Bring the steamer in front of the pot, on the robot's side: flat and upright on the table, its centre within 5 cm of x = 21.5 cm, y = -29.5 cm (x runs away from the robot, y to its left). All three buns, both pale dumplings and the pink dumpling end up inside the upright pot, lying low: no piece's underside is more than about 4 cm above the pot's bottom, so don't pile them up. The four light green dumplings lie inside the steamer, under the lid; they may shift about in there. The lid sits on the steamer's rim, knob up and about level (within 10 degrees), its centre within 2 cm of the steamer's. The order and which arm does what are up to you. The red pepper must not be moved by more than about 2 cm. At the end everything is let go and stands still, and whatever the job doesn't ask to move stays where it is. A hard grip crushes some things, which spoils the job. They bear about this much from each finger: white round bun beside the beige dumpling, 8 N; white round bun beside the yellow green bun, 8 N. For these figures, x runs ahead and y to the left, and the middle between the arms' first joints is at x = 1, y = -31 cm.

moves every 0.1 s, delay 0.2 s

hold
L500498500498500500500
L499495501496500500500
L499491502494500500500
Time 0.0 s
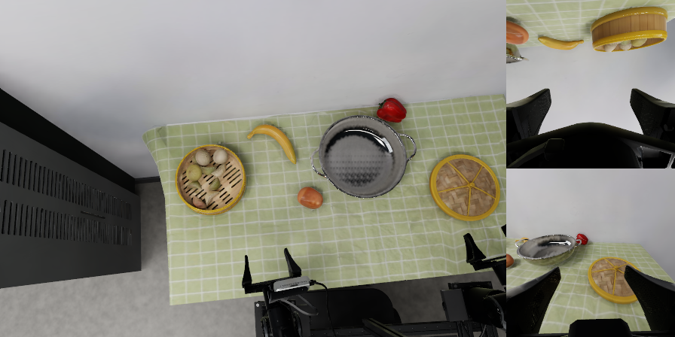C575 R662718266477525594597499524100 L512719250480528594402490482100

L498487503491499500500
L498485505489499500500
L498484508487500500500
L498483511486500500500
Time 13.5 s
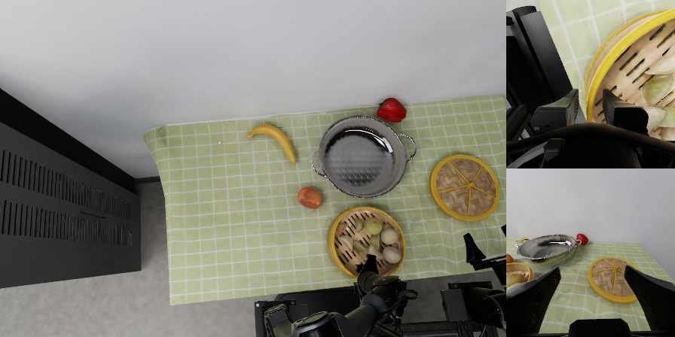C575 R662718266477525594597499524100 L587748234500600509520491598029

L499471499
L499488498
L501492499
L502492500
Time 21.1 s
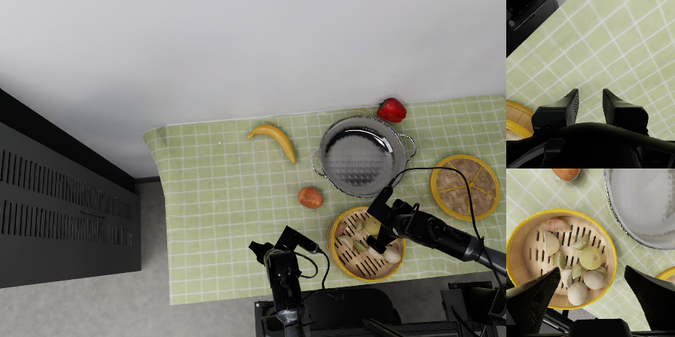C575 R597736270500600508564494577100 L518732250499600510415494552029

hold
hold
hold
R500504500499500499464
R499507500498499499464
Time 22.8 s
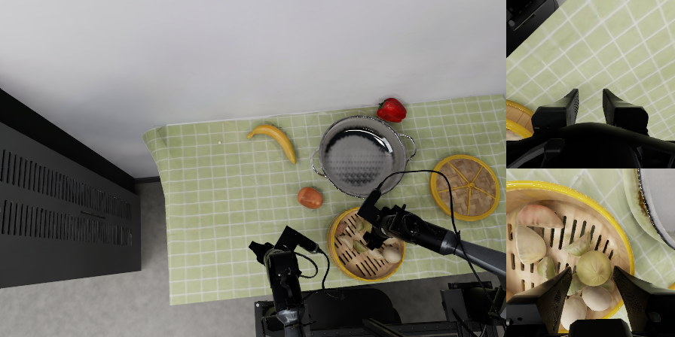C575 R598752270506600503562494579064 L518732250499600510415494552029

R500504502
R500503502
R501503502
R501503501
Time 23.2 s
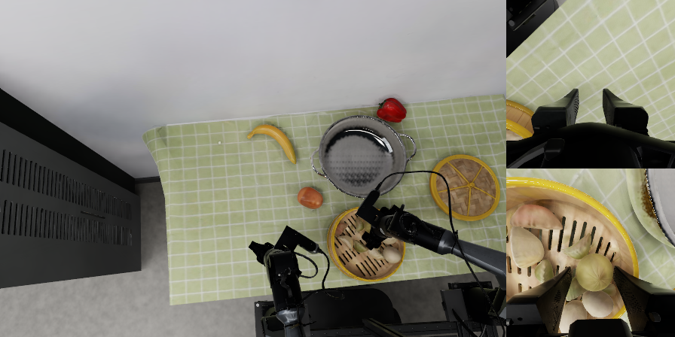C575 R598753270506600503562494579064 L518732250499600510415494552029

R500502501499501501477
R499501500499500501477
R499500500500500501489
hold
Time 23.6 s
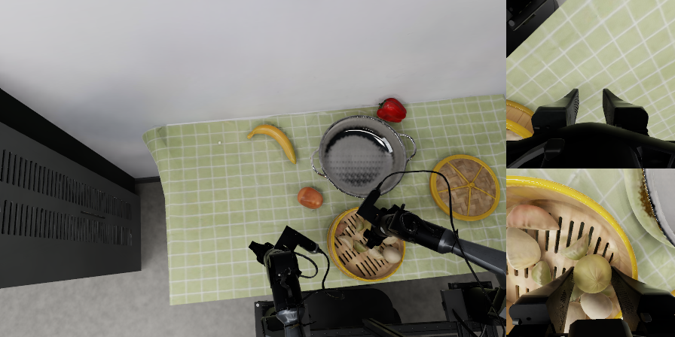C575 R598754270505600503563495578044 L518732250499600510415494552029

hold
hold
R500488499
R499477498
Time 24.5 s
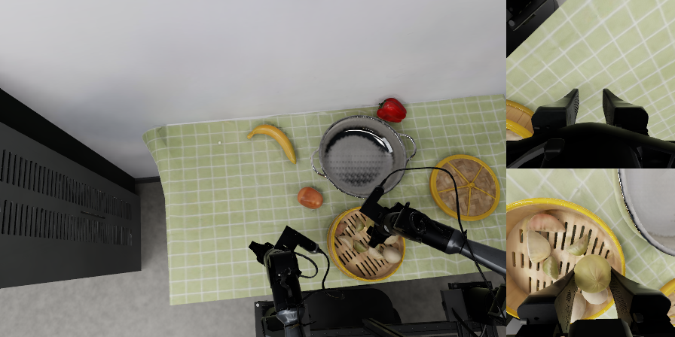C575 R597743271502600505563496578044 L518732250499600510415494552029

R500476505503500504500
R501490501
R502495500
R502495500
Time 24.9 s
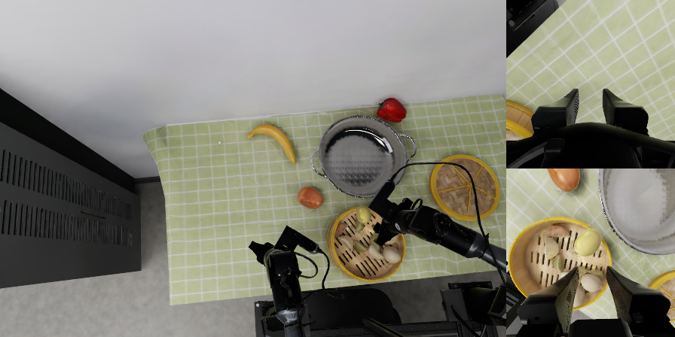C575 R596734273495599509563496578043 L518732250499600510415494552029

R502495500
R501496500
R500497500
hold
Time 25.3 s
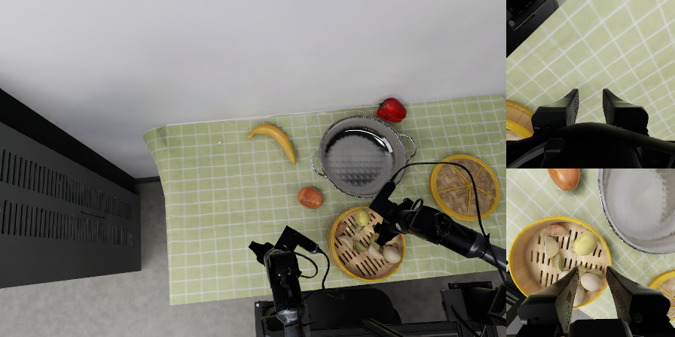C575 R596733273496600509563496578043 L518732250499600510415494552029

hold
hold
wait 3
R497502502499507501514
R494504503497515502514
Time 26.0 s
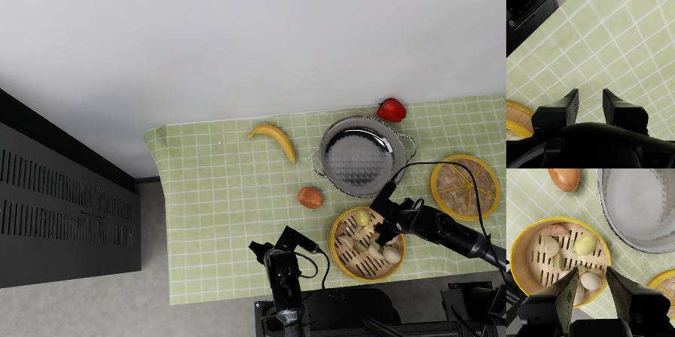C575 R596733273495599509563496578043 L518732250499600510415494552029

R491506504496521503508
R491510505495523502500
R491511504494524502500
R491511504494524502500
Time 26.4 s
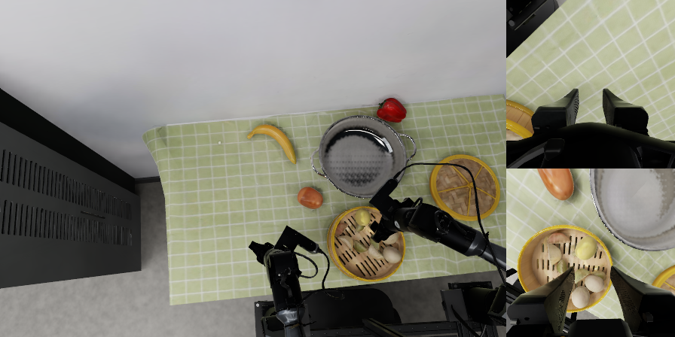C575 R594733274493599508575500566056 L518732250499600510415494552029

R491511504495524502500
R491511504495524502500
R492511504495524502500
R493512503494525503500
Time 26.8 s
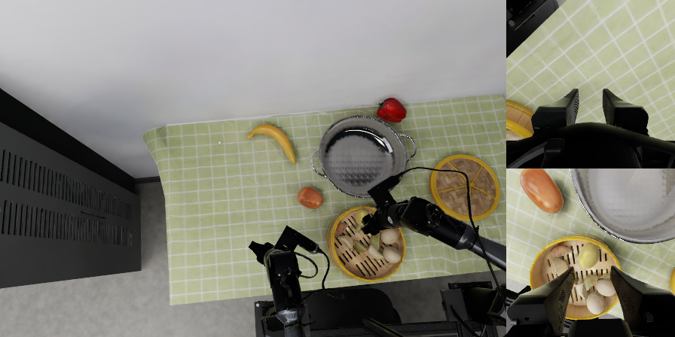C575 R591735276492600505589505545056 L518732250499600510415494552029

R495519502494517499500
R496527502494510495500
R498532501494504493500
R501533500494502492500
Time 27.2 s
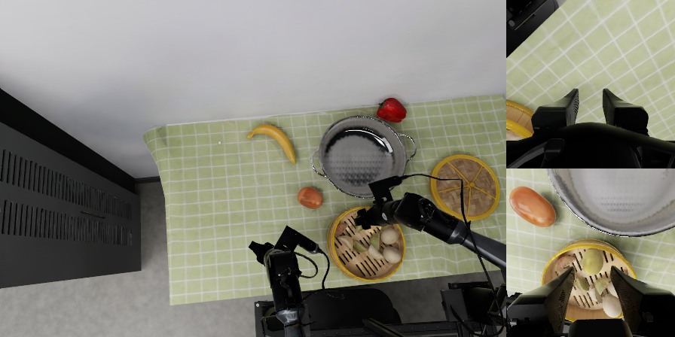C575 R589739277492600501596508526056 L518732250499600510415494552029

R502527499496502494500
R502521499497502496500
R502514499
R501510500
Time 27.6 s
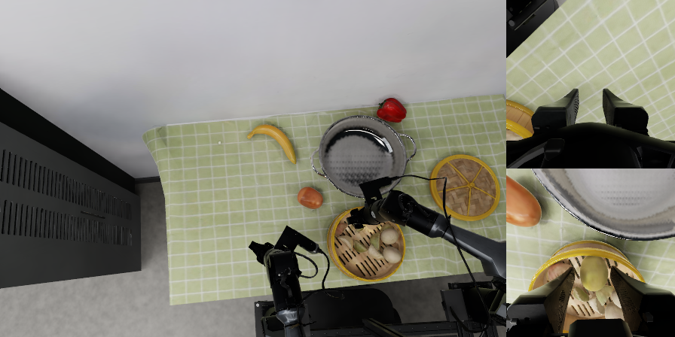C575 R589748277498600497597503525056 L518732250499600510415494552029

R501508500
R501507500
R501507500
R501507500
R501506500500501499477
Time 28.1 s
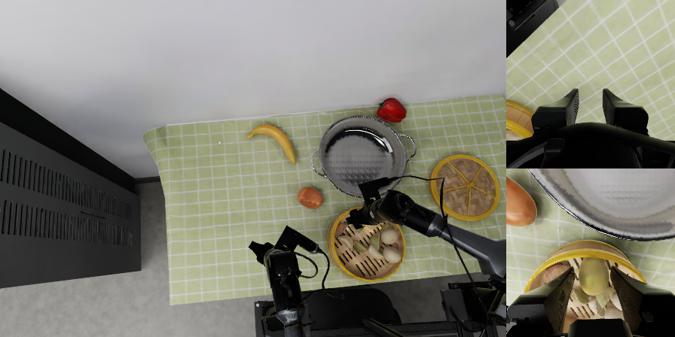C575 R590749277499600496597502525056 L518732250499600510415494552029

R501504499500500500477
R500502500500500500487
hold
hold
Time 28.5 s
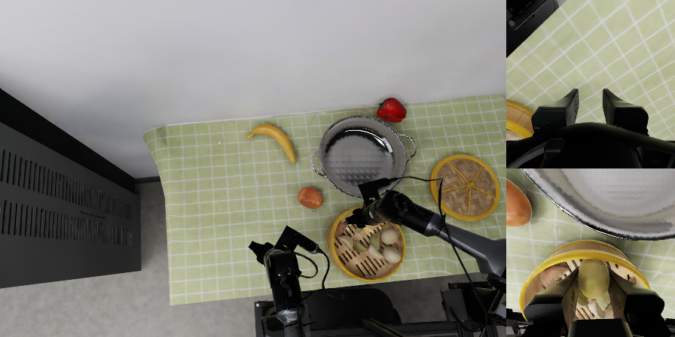C575 R590750276500600495597501524034 L518732250499600510415494552029

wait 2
R500488499501500502500
R501476497503500503500
R501466499504500506500
R500459501506500508500
R500460504507500510500
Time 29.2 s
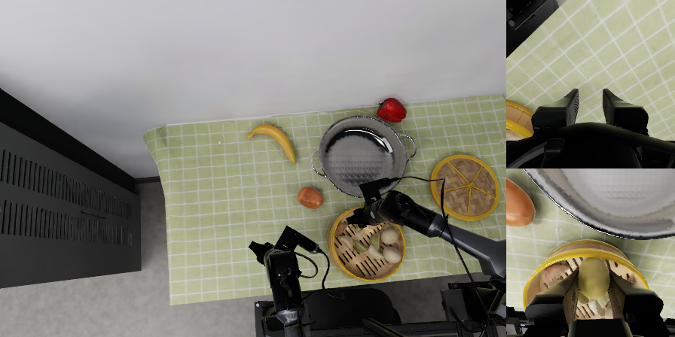C575 R590746277497600498597504524034 L518732250499600510415494552029

R501463508508500511500
R501475506506500508500
R499485505504499505500
R499492502502498502500
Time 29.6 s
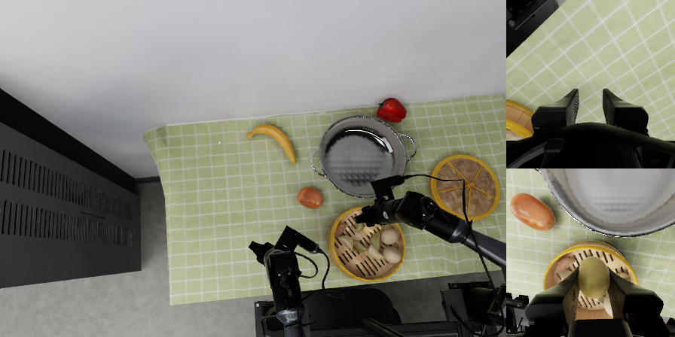C575 R590735278487599505597512523034 L518732250499600510415494552029

R500495500
R500495500
R500495500
R499496501
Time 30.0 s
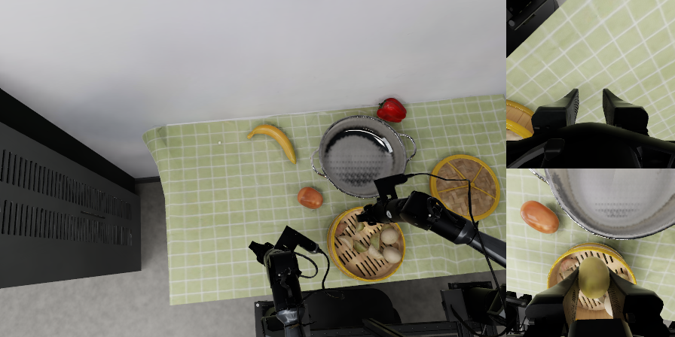C575 R590734278486599505596512524034 L518732250499600510415494552029

R500497501
hold
hold
hold
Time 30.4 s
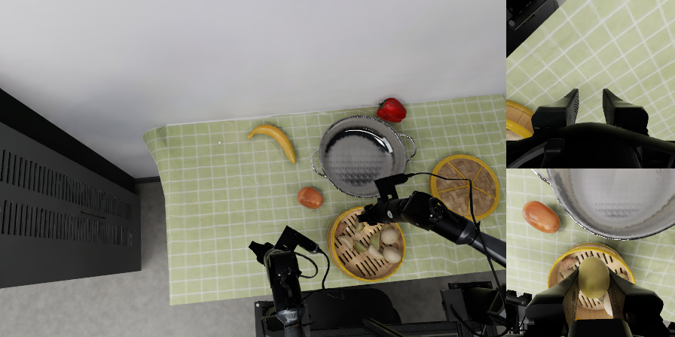C575 R590733279485599506596513525034 L518732250499600510415494552029

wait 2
R498499515504498501500
R496499530508496502500
R494499543511494503500
R494500549513492503500
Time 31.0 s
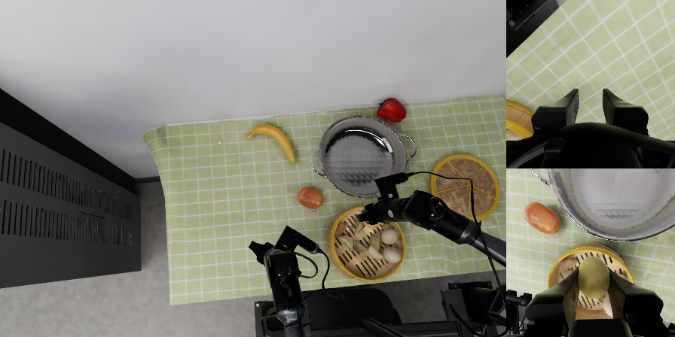C575 R589732281484598508595514526034 L518732250499600510415494552029

R495501549514492502500
R495501549514492502500
R494501549514492502500
R494501549514492502500
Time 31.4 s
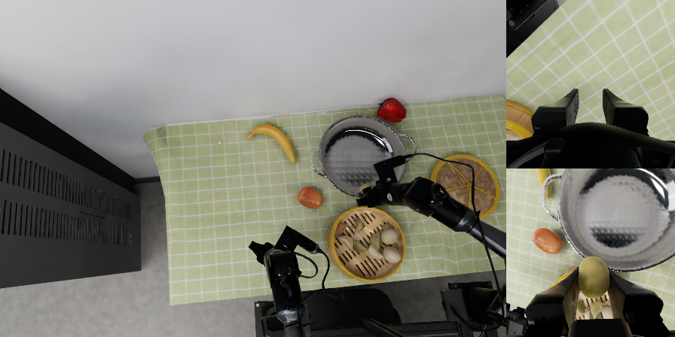C575 R587732296478596519593514535034 L518732250499600510415494552029

R494501549514492502500
R494500549514492502500
R494500549513492502500
R494501549514491502500
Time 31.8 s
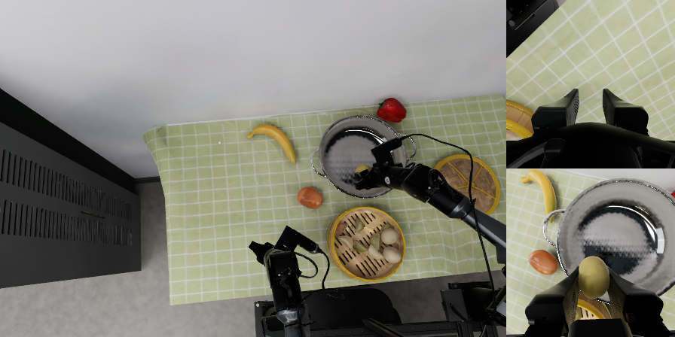C575 R586732312473591530589512544034 L518732250499600510415494552029

R493502549514491502500
R493503547514491502500
R493513542510493501500
R493522538507494500500
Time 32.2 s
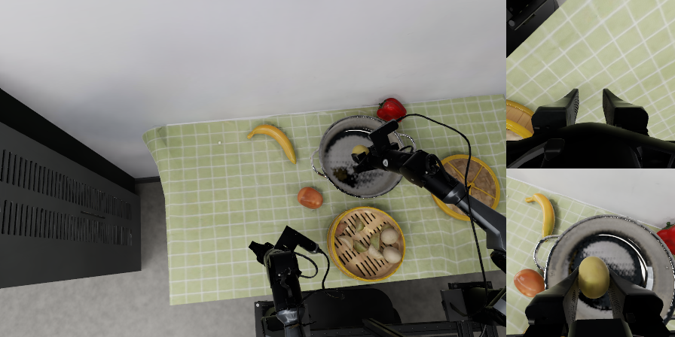C575 R584732327468586541584506554034 L518732250499600510415494552029

R494521526503496500500
R495528518499497498500
R496534513495499497500
R497527508496500497500
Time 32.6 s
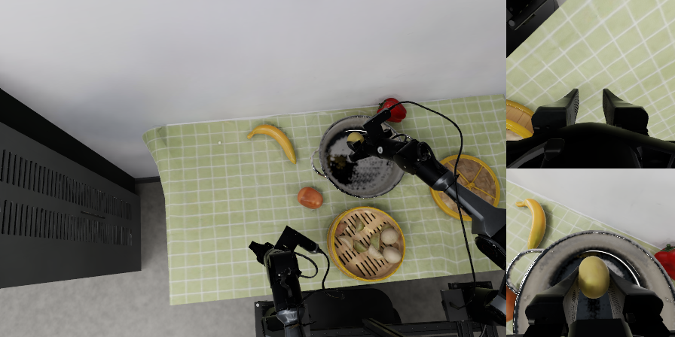C575 R583739337466584543581503559034 L518732250499600510415494552029

R500533504494500496500
R500536503493500495500
R500533503495500496500
R501529500496500497500
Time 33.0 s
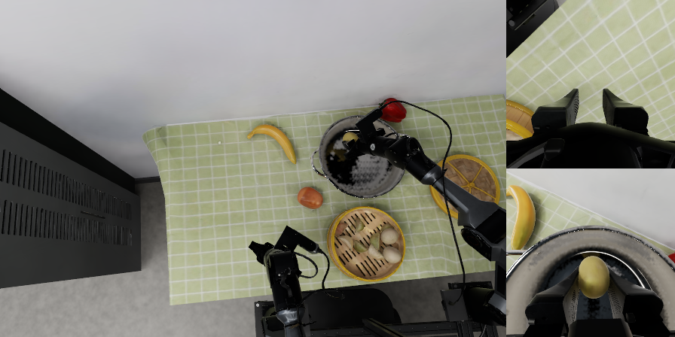C575 R582749340469587539581503559034 L518732250499600510415494552029

R500518499
R499508500
R499503501500500500518
R499502501500500500518
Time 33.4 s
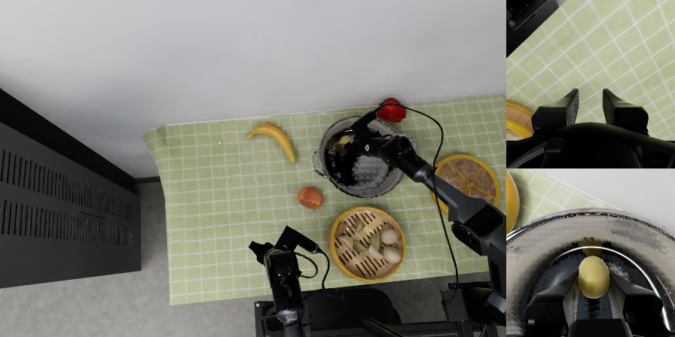C575 R583756339471589535581503559034 L518732250499600510415494552029

R499502501500500500510
R499502501
hold
hold
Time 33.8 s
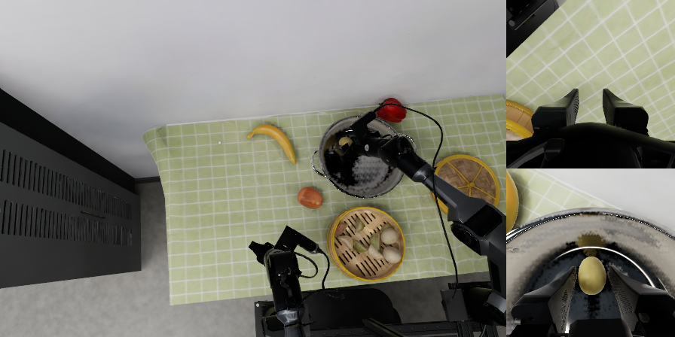C575 R583756340471589536581503559051 L518732250499600510415494552029

R503491495
R506482491
R509467488501500501500
R509456487503500503500
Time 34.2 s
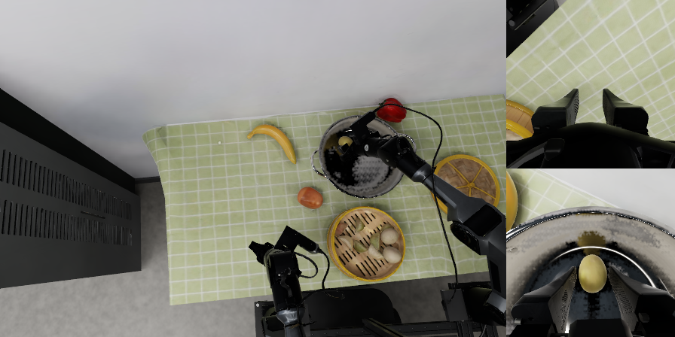C575 R583755339471589535581503559051 L518732250499600510415494552029

R509449487505500504491
R509447487506500505491
R506464492504500503494
R503481496502500502500
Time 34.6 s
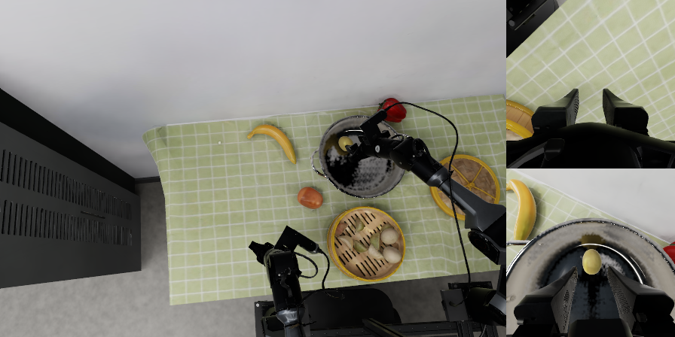C575 R586740335468587539581503559043 L518732250499600510415494552029

R501495498
R501500498
R501500498
R501500498
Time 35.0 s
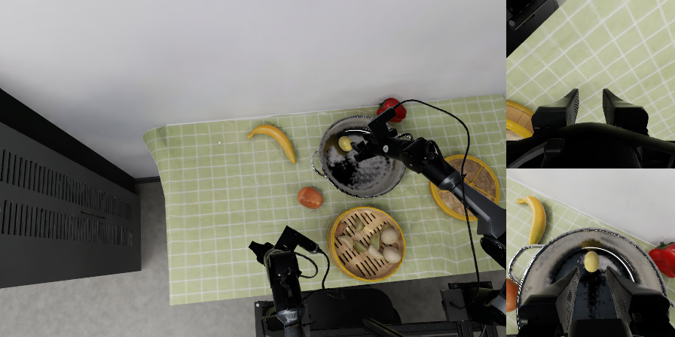C575 R586736334467585541581503559042 L518732250499600510415494552029

R501500498
R501500498
hold
hold
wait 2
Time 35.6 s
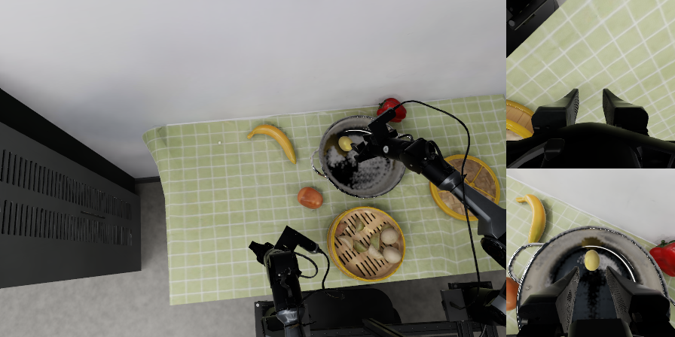C575 R587736334467585540581503559042 L518732250499600510415494552029

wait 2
R495501490499499499500
R484503462494497498500
R472507423487494495500
R465509383480490491500
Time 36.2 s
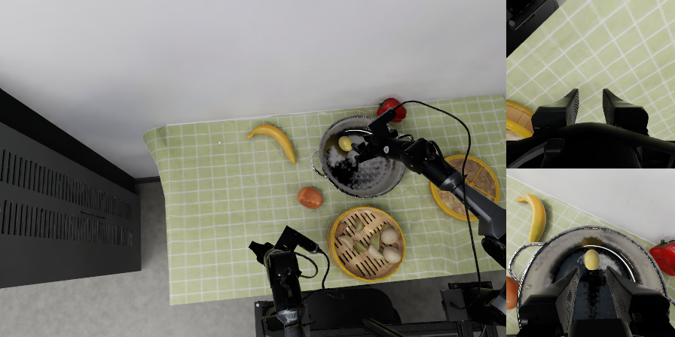C575 R586736332467586539580504559042 L518732250499600510415494552029

R472510357477488486500
R486507397484492489500
R500506399485493487500
R511505401487494485500
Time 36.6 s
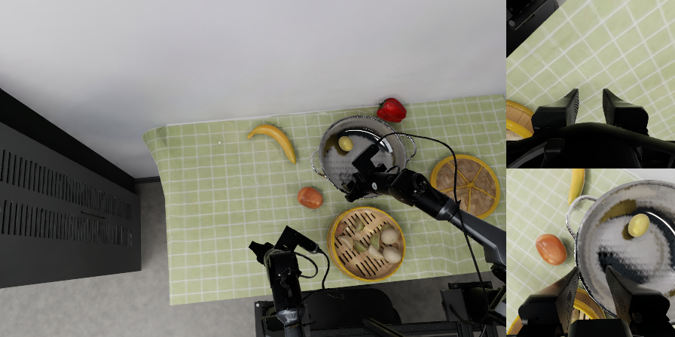C575 R576738292474595517572508569042 L518732250499600510415494552029

R520505400487494483500
R518503423491495486500
R513502460496498491500
R507502486499501496500
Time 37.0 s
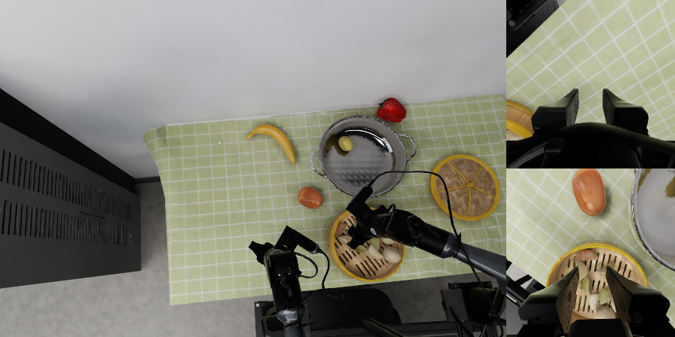C575 R579738263487599502568507573042 L518732250499600510415494552029

R504502496
R503502498
R502501499
R502501500
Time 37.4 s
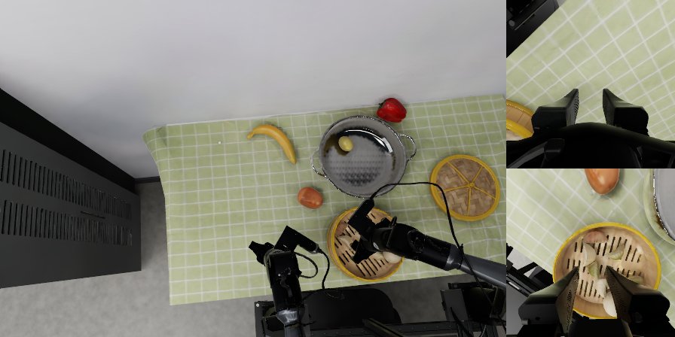C575 R581738260489599501568507573042 L518732250499600510415494552029

R502501500
hold
hold
hold
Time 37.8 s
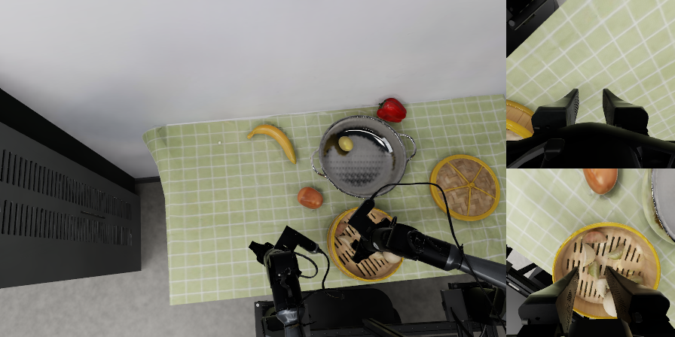C575 R581738260489599502569506572042 L518732250499600510415494552029

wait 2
R494509502498498497500
R488518504496496495500
R489526503495496493500
R493529501495497493500
